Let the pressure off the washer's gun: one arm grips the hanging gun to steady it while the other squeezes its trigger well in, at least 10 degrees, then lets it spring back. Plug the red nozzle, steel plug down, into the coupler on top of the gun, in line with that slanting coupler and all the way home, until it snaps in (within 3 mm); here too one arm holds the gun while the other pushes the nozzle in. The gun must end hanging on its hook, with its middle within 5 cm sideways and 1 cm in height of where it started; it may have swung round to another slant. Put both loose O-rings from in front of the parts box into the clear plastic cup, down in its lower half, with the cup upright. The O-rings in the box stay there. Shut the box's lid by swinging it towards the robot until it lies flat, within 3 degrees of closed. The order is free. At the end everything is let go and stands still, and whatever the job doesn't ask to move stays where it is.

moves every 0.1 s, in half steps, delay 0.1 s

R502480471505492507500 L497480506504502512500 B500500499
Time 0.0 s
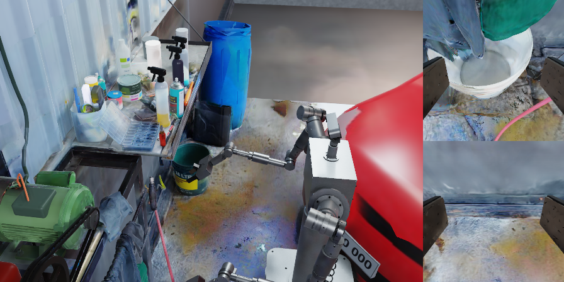C534 R463904746424564508512501599078e613870734 L455918537427568509512500599078e602871515 E500519

R510472438508484513500 L492456513505506524500
R513464416510478517500 L494446517506508529500
R515458409513476521500 L492442519508508533500
R514454405511476521500 L493440521509510535500
R514456407511476521500 L493438521509510535500
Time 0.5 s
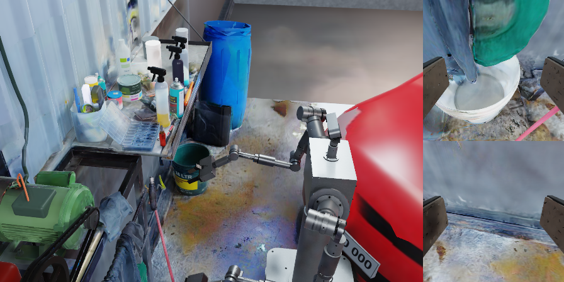C534 R464892730414550501496491599078e619871734 L453907542414548517518498598078e608871514 E500519

R512454406513476521500 L494438519509510535500
R512454408513476521500 L494438519509510535500
R512452408513476521500 L497440523508512533500
R512454408513476521500 L497436523510514533500
R512454408513476521500 L501438524510518531500
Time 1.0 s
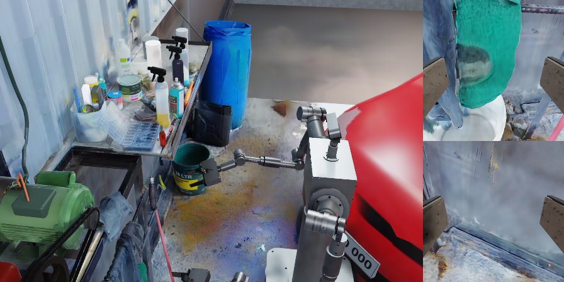C534 R467876705406531486477476594078e624871738 L451891549406516529529497596078e612870510 E500519

R512454408513476521500 L503438526510520529500
R510450408513474523500 L508436527511524525500
R511452410513476521500 L510436531511526523500
R511454412513476521500 L514436532509528521500
R510450408515476522500 L517436536509532519500
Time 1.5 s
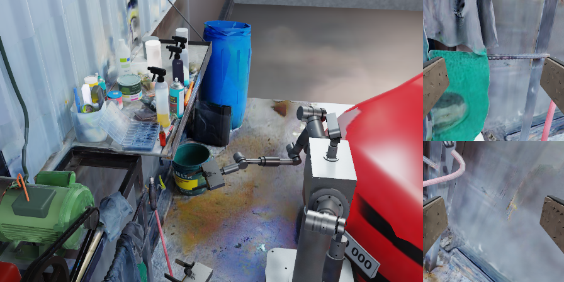C534 R470860678407512464463456582078e618869748 L454875557415489551552496585078e604864492 E500519

R511452410515476522500 L521434540508534515500
R509452412513476521500 L525436539507534511500
R509450410513476521500 L530436543508534513500
R508450408515476522500 L532436544508534513500
R508450408515476522500 L534436548507536511500
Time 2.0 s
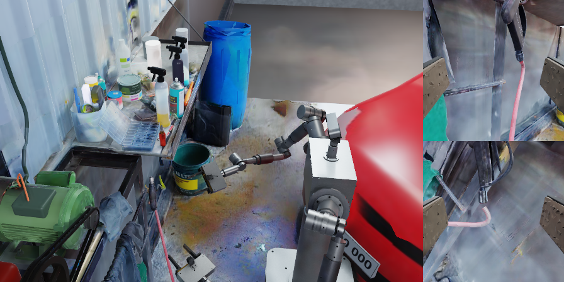C534 R473844654416498445458437566078e602863756 L462859569437475574577496564078e591855478 E500519

R509450412513476521500 L534436546507534511500
R508458420512478519500 L529440541507530509500
R505462431512482517500 L525446535507526509500
R503482461507490509500 L513468521503514506500
R499500490 L503486506
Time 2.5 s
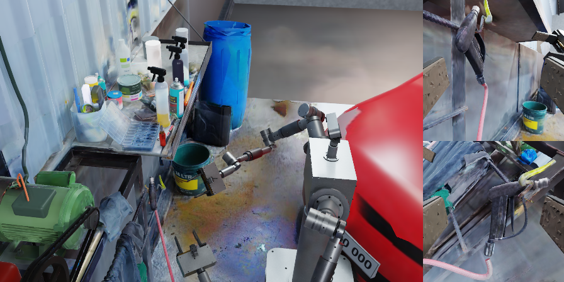C534 R475832635428491431460425552078e585855760 L469847578458467585590499544078e580849474 E500519

R496512502 L500494500
R498510500 L500494500
R498510500 L500494500
R500510500 L500494502
R500506500 L500496500
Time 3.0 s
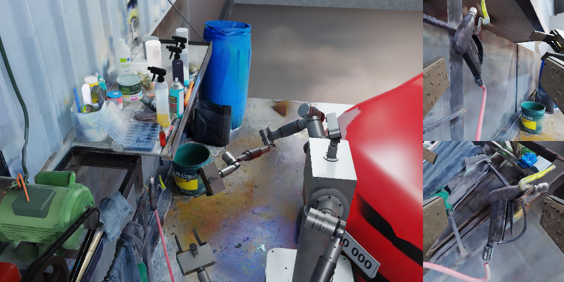C534 R475832635428491431460424552078e583854760 L469846578459467585590499543078e579849474 E500519

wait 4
B504503496
B508506492
B512508489
B514510487
B515511486
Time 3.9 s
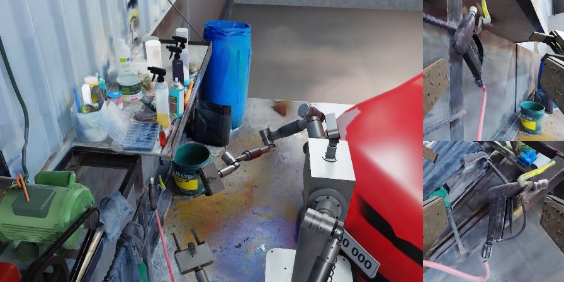C534 R473832636427491432460424552078e583854760 L466846580461467586591499542078e574849474 E500519

B515511486
B515511486
B515511486
B515511486
B515511486
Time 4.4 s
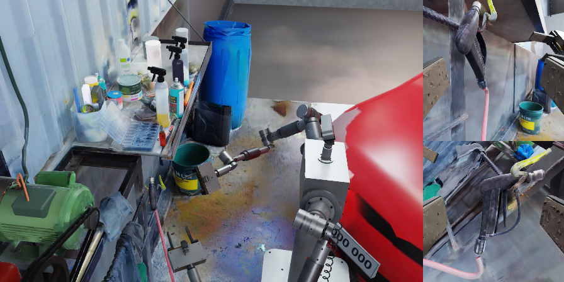C534 R468832639425491435462424554078e582854758 L459846583463467587592499538078e564849473 E500519

B515511486
B515511485
B515511485
B515511485
B515510486
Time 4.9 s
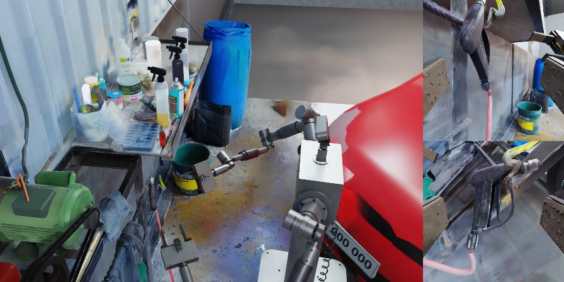C534 R463832642423491437464424555078e581854757 L453846586466467588593499536078e554849473 E500519

B515510486
B515511486
B515511486
B515511485
B515511486
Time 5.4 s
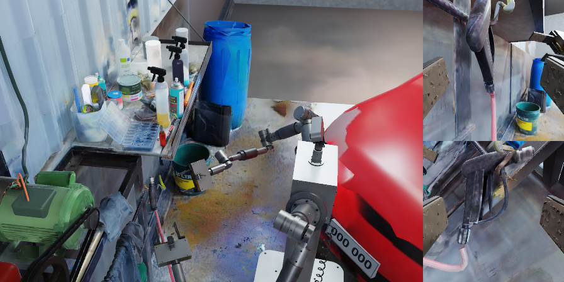C534 R458832645420491440466424556078e580854756 L445846589470467589595499532078e542849473 E500519

B515511486
B511508489
B507505493
hold
hold
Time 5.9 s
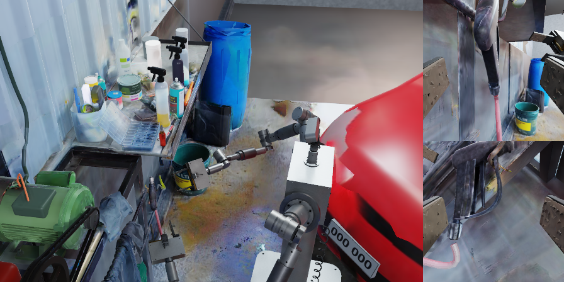C534 R454832648419491442467424557078e579854756 L440846592472467590596499530078e534849474 E500519

hold
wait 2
L488484518
L477468536502498501500
L468452550502498501490
L464448556502498499490
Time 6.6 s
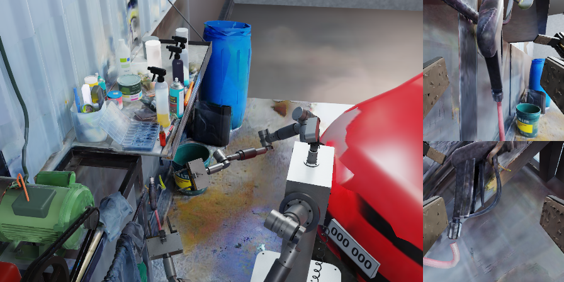C534 R454832648419491442467424557078e580854756 L437842597471466590595499531075e531849476 E500519

L473452551501498502489
L485464542501500502492
L491472536500500500492
L495478528500500500494
L502488516500500500481
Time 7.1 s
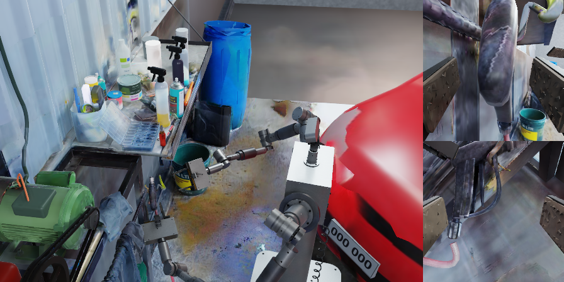C534 R454832648419491442467424557078e580854756 L431832608470466589595500532058e524849482 E500519

L508496506500500500483
L507498502500500500494
L506500500500500500482
L508500500500500500483
L506500500500500500494
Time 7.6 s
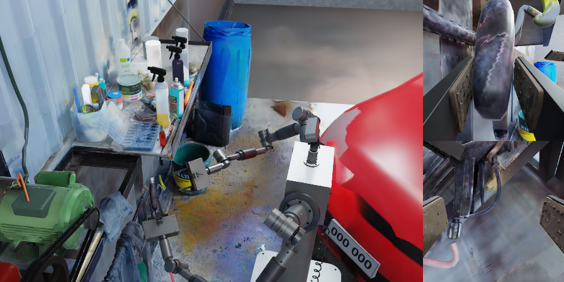C534 R454832648419491442467424557078e580854756 L433831610471466589595500531030e524850483 E500519

L502500501500500500471
L500500500500500500471
L500500500501500498471
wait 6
R489510482497504503500
R478518465495508505500
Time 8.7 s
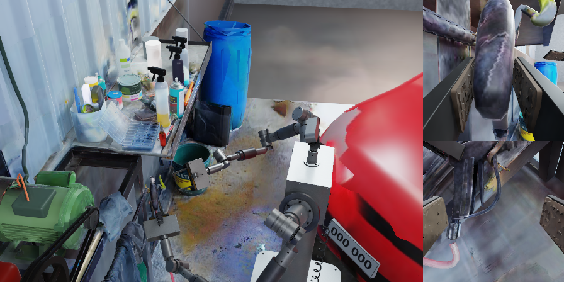C534 R454833647418491443468425558078e580855754 L433831610470466589595500532029e525850483 E500519

R475522457493508506500
R475522455494508508500
R475524455494510508500
R477522455492510508500
R475520455493508506500
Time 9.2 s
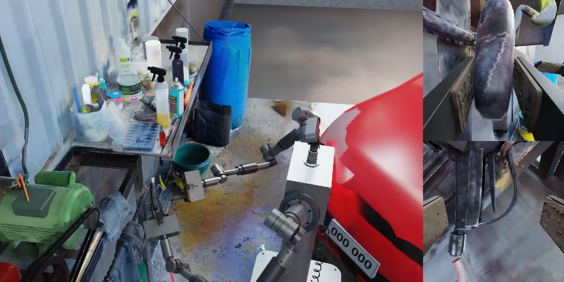C534 R446840636415481452480426564078e583864728 L433831610470466589595500532029e525850483 E500519

R472518458493508506500
R467510457495506505500
R463506458497504503500
R460492468
R462490475
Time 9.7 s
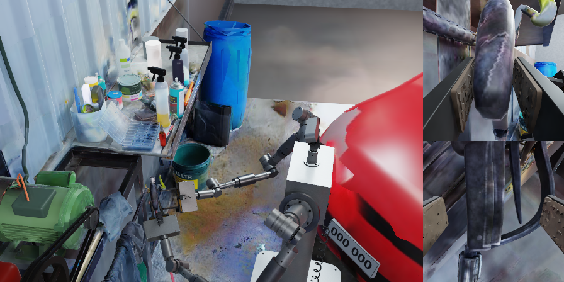C534 R437844626413477457485428568078e580863710 L433831610470466589595500532029e525850483 E500519

R472488481499500502500
R477488486
R480492489
R483494490
R485496492
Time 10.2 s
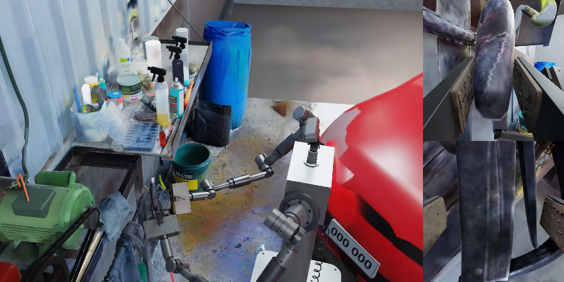C534 R430841623413476457486428568078e574859705 L433831610470466589595500532029e525850483 E500519

R490494493
R490494494
R493496496
R496500495500500500484
R500502494500500500484
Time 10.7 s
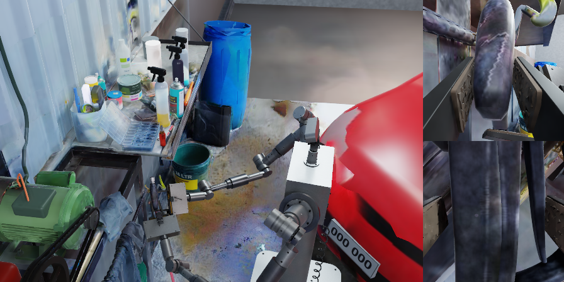C534 R428841622413476457486428568073e572858703 L433831610470466589595500532029e525850483 E500519

R501502496500500500478
R501504496500500500482
R501502496501500502493
hold
hold
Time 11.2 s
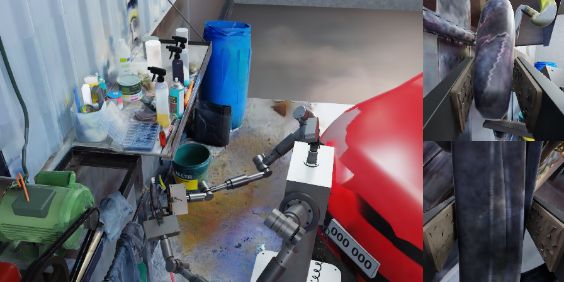C534 R428841621413475457487429569051e571857702 L433831610470466589595500532029e525850483 E500519

hold
R500500500502500499506
hold
hold
hold
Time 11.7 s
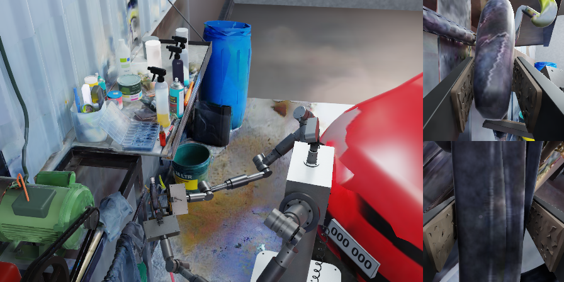C534 R428841621413475457486429569051e571857702 L433831610470465589595499532029e525850483 E500519

hold
R501498502500500500516
R499496502500500500516
R497496505499500498515
R499494504500500500510
R520500513
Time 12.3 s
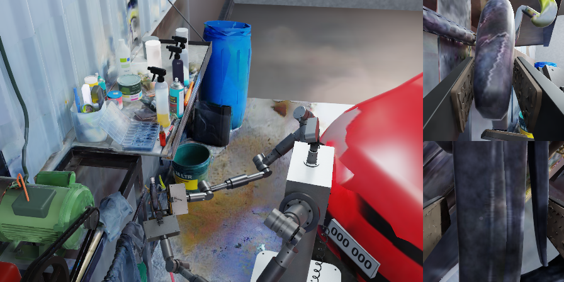C534 R428840621413476457487428568076e573859704 L433831610470465589595499532029e525850483 E500519

R539508522
R547514526
R547510526
R547490526496500493500
R545470527492498486500
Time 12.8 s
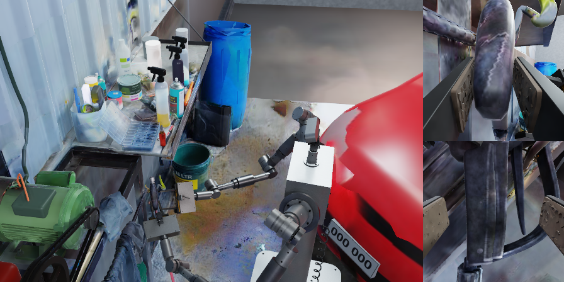C534 R439842627413477457485428568076e582864710 L433831610470465589595499532029e525850483 E500519

R550440530486496481495
R551422533485494477495
R553410533483494476495
R553406533483494476500
R555410532483494476495
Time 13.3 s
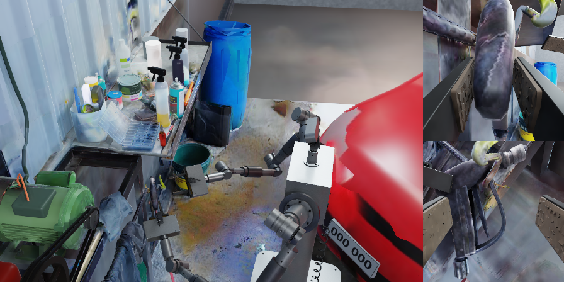C534 R453821635411490455468443576069e587867716 L433831610470465589595499532029e525850483 E500519

R553410533485494475500
R550408532484494473495
R550404530483494476500
R541400526482492474500
R532396524482492472500
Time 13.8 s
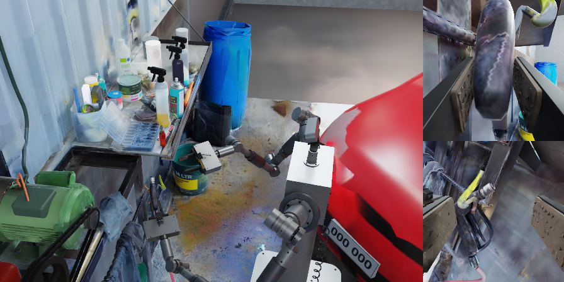C534 R465798644413505451452464580063e580862712 L433831610470465589595499532029e525850483 E500519

R521392523482494474495
R516392518482492474495
R509386516482492472500
R506388513482492474500
R495382504486494481500
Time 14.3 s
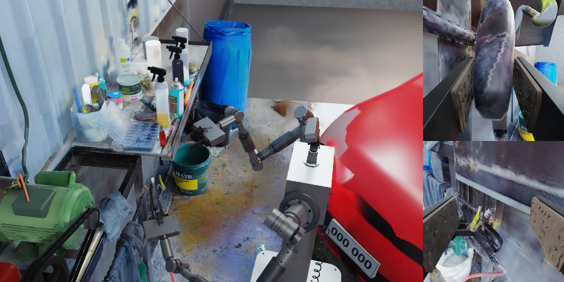C534 R469773649419517444442490581058e558846707 L433831610470465589595499532029e525850483 E500519

R486384494490496488500
R479398485495498495500
R476420482495498504500e468416607 L500494500
R482452501504502501500
R496482499 L500504500
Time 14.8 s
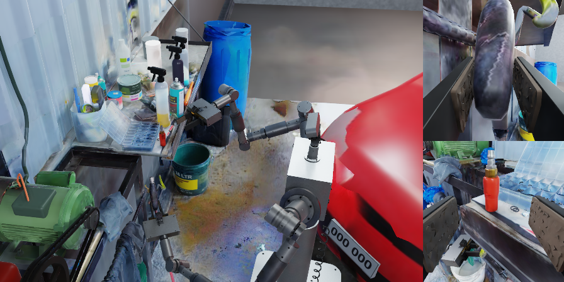C534 R464748646422518440439499579058e542821716 L433831610470466589595499532029e526845484 E500519

R502494499 L502510501
L502516499
L500516500
L500512500
L500506500
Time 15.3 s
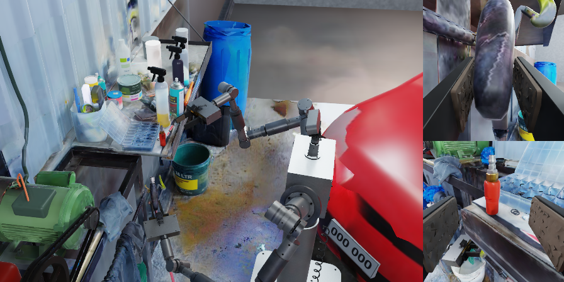C534 R464747646422519440439499579058e542818715 L434831610470466589595499532029e526842485 E500519

hold
hold
R484502486
R467508472
R460508468500500500493
R459508466500500500493
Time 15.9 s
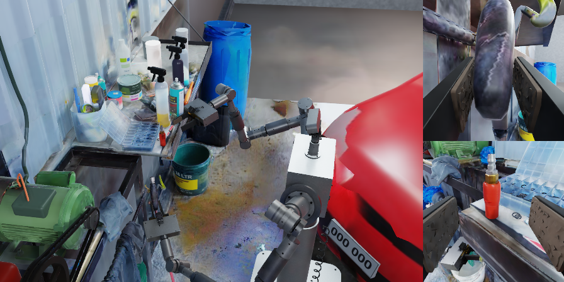C534 R459749642422519440439500579054e543817713 L434831610470466589595499531029e526841486 E500519

R461506465500500500495
R461508465
R461508465
R462508467 L500506500
R463508471500500500493 L500506500
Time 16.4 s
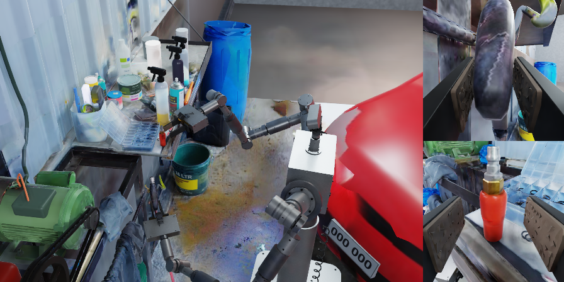C534 R448751633422519441439500579049e544814708 L433831610470466589595499532029e527837487 E500519

R466506474500500500493 L500506500
R481502485500500500481 L500508500
R496500495499500498483 L500508500
R500498500500500500494 L502508499
L500508500
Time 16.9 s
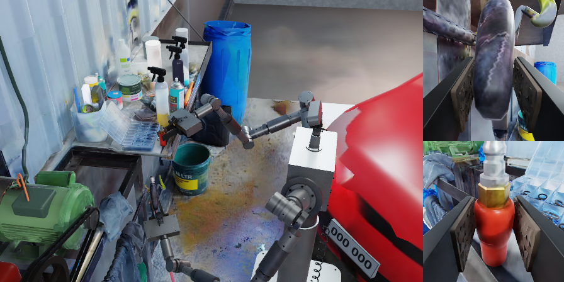C534 R443753629422520441439500579028e546812705 L434831610470466589595499532029e527834489 E500519

L500508500
hold
R500498500500500500472
R500498500500500500472
R500498500500500500473
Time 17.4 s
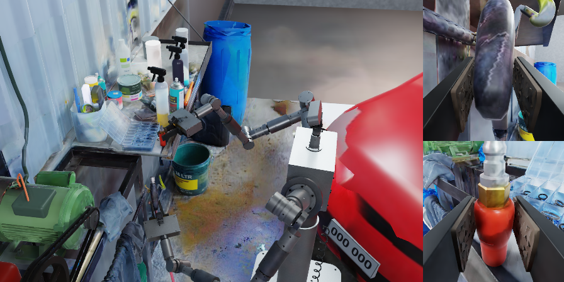C534 R443753629422520441439500580028e546812705 L434831610470466589595499531029e527835489 E500519

R500498500500500500473
R499500498500500500473e498496507
R500492500e498488507
R501482502
R500476500
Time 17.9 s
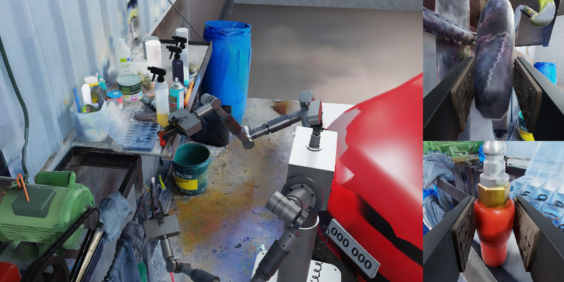C534 R443751630422519441440499580028e546810705 L434831610470466589595499531029e527833490 E500519

R499474498e496468509
R501470498e496464516
R500468500
R500470500
R500470500 L500508500
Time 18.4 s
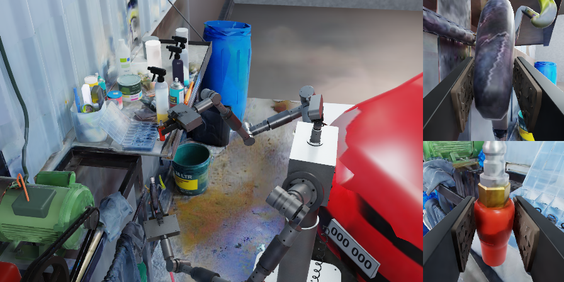C534 R443745629422520441440499580028e546804704 L434831610470466589595499532029e527828492 E500519

R500482500 L500508500
R499494498 L500508500
L500510500
L500510500
L500506500
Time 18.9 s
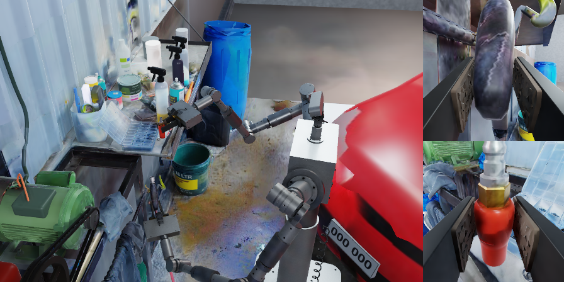C534 R443743629422520441440499580028e546802704 L434831610470466589595499531029e527826493 E500519

L500504500
hold
hold
hold
R515496508508498506490
R529494515516496514490
